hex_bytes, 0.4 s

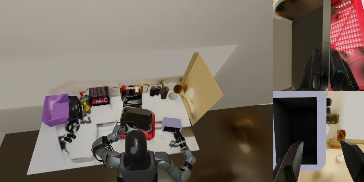R 327 1111 339, -29 19 94, 3 -98 20, 53. L 10 1074 355, 66 69 31, -20 55 -81, 9. Camera 1227, 2 84 54, 100 -2 0

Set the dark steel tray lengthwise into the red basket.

80080080080080080059C8487FD8307D67F9821FFF
